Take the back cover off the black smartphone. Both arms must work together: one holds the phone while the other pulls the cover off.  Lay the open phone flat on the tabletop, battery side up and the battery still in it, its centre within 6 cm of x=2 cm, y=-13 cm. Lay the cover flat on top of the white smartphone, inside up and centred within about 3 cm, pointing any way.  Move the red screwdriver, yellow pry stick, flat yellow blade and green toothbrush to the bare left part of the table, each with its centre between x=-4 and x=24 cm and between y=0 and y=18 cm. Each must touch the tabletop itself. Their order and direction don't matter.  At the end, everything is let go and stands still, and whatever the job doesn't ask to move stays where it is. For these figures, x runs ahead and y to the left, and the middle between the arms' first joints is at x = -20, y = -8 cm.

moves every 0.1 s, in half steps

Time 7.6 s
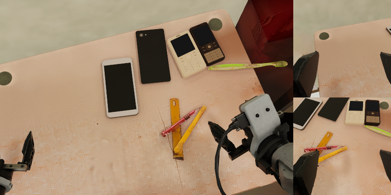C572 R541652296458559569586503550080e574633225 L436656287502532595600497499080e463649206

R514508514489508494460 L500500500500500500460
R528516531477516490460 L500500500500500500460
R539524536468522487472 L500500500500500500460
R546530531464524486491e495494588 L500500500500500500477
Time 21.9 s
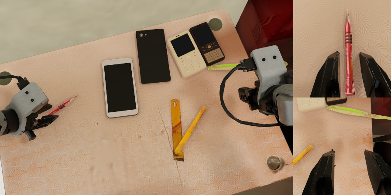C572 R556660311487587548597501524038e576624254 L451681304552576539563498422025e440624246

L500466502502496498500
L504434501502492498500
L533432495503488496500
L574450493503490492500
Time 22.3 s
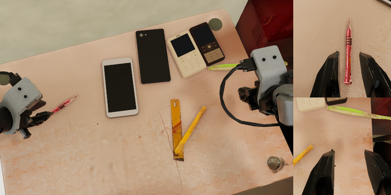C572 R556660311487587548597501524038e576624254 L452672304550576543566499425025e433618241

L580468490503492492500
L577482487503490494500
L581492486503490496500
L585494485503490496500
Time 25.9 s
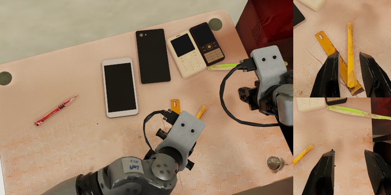C572 R556660311487587548597501524038e576624254 L525669291539567563585500448025e464639248

L509496493
L507496495
L507496497
L504498499
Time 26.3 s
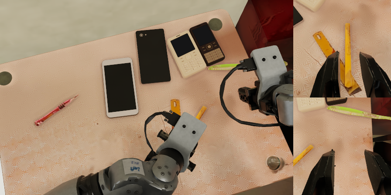C572 R556660311487587548597501524038e576624254 L526668291540566563585499447025e464639248

hold
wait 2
L507518507
L512532516
L513542520
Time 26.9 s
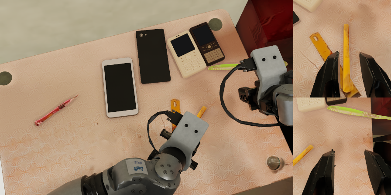C572 R556660311487587548597501524038e576624254 L528671292540566563585499447025e466639248

L509540520
L504524513
L501520508
L499520504
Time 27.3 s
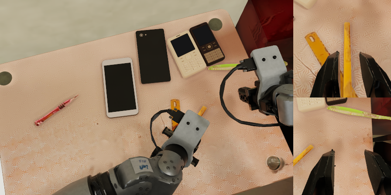C572 R556660311487587548597501524038e576624254 L529675294540566564585499448025e468640248

L500522502
L500520502
L502518502500500498500
L502514502
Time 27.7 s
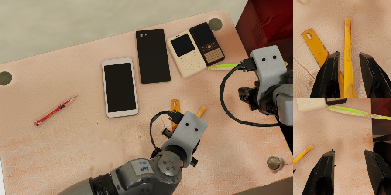C572 R556660311487587548597501524038e576624254 L529678294540566564585499448025e468640247

L500512502
L500514500
L500512500
L500508500
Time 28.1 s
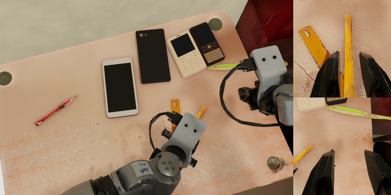C572 R556660311487587548597501524038e576624254 L529680294540566564585498448025e468641246

hold
hold
L500502500500500502474
L500500500500500500474
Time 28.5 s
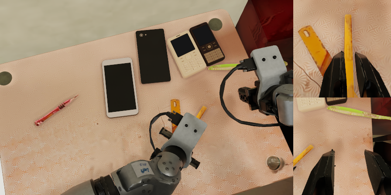C572 R556660311487587548597501524038e576624254 L529681294540566564585498448012e469641246

L500500500500500500487
L498500500500500500490
L498500500500500500490
L498500500500500500491
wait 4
L496470499500504500491
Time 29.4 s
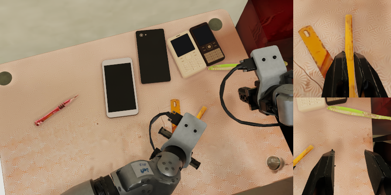C572 R556660311487587548597501524038e576624254 L529681294540566564585499448010e468641246

L490438498500508500490
L465432501500512500491
L447440502500514498491
L445460502500512498491
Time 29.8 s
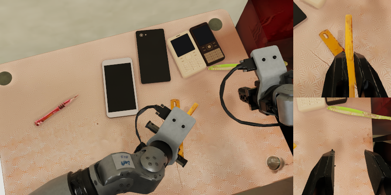C572 R556660311487587548597501524038e576624254 L521672294543567561582500442010e459637248

L445472502501512496491
L437484503501512496491
L424490507500510498491
L454486507503508496491
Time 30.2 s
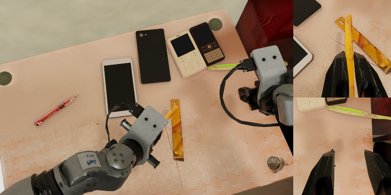C572 R556660311487587548597501524038e576624254 L510671293547568556578499437010e448633246

L458484510505508495491
L442488511505508497491
L417490514504508499491
L452488509503506494491
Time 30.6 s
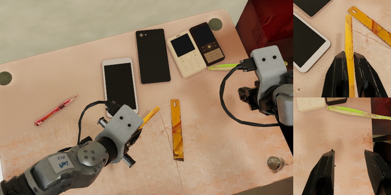C572 R556660311487587548597501524038e576624254 L499671293550568554574498433010e440629242

L448488510505506497491
L440490511505508497491
L413494515504508501491
L441494513
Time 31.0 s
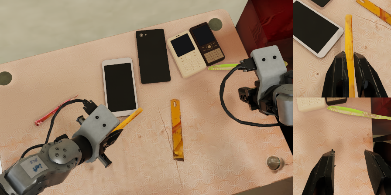C572 R556660311487587548597501524038e576624254 L488671293554567550570497428010e434623237

L439494515504504499491
L429494513504506499491
L405494516504504501491
L435492516
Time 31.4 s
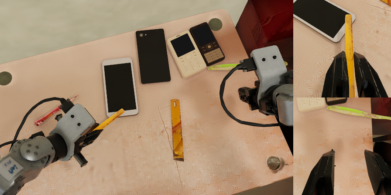C572 R556660311487587548597501524038e576624254 L478671293558567547566496425010e431620234

L433492516504504501491
L423494515506506501491
L403496515506506501491
L429494513
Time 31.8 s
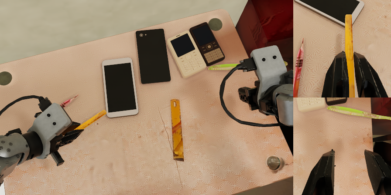C572 R556660311487587548597501524038e576624254 L467672293561566543561495421010e430619232

L435502516506500501491
L439512513
L437518515504498503491
L448512512
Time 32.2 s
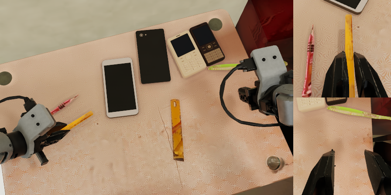C572 R556660311487587548597501524038e576624254 L460675293562566542559495420010e431621233

L460512512504498503491
L466512511506496503491
L472512510504496501491
L472510510504496503491
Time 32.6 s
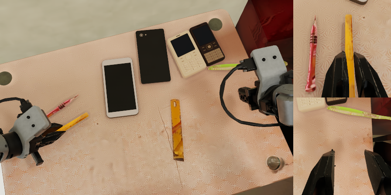C572 R556660311487587548597501524038e576624254 L457679293563566541558496419010e432623234

L474510510504494503491
L476510509504494503491
L476510509
L476506509
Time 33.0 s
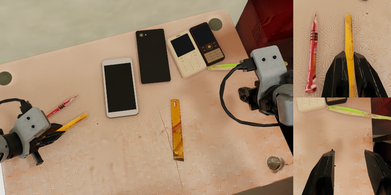C572 R556660311487587548597501524038e576624254 L457681294563565542558497418010e434625235

L477502507
L479500505500494502491
L479500505499494504491
L479500505499494504491
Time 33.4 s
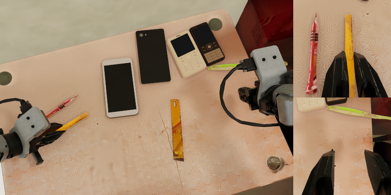C572 R556660311487587548597501524038e576624254 L457681294564564542557497418010e434626236

L479500505499494504491
L481500503
L488500502
L492500501
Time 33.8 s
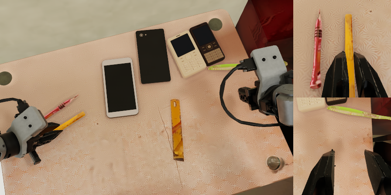C572 R556660311487587548597501524038e576624254 L455681294563565543559497419010e434626236

L494500501
L496500501
hold
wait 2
R475508490498504500500 L500500500500500500516
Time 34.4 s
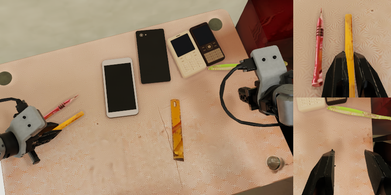C572 R556660311489587548597500523038e575625253 L454681295562566543559497420011e434626236

R448516480498508500500 L500500500500500500516
R427518473497506504500 L502500500500500498513
R427514473500506500500e487518494 L502480500502502498500
R424518470498508500500e488514496 L502460498503506496500
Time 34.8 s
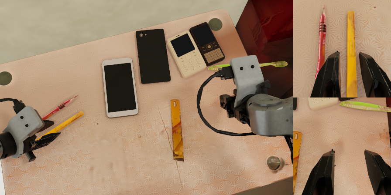C572 R547663308491587548598500518038e571631253 L453681294561567544560497420024e434625235

R422522468496508501500 L510448500503508494500
R420524468495508503500 L505444497505510493540
R422522468496508501500 L492444489505510491540
R426520470498508502500 L484446485505510491540
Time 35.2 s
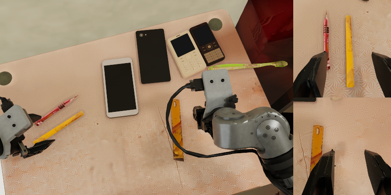C572 R532667302493588546599502511038e564636252 L449673292562566541558497418063e430620232

R426520470498508500500 L473456478507510491522
R431520475501508496500e458522500 L464468468507510493510
R435516476501506496500e461516502 L458476467507508493500
R456512483 L469480479507506495500
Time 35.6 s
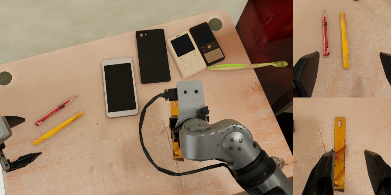C572 R522671298497589545600501505038e557640252 L443669287567564539553496415079e429619230

R474506488 L474484484507506495500
R488500496 L476486482505506495500
R492498499 L474488482505504495500
R492498499 L482488485505504495500
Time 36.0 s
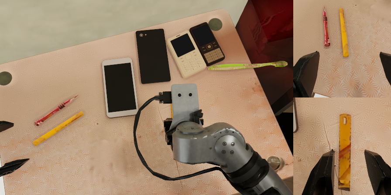C572 R520671297498589545600500505038e556641252 L439667284568562538551496414079e429619230

R492498499 L487490490505502497500
R492498499 L489492490
R492498499 L491494491503504496500
R494498499 L487492490
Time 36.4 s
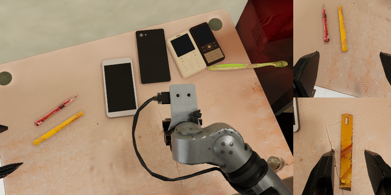C572 R519671297497589546600500506038e556641252 L436667281569561537550496414079e429620230

Re509494505 L487492492
Re511492506 L492490497505502497500
L498492500505502497500
R497502495 L502494502
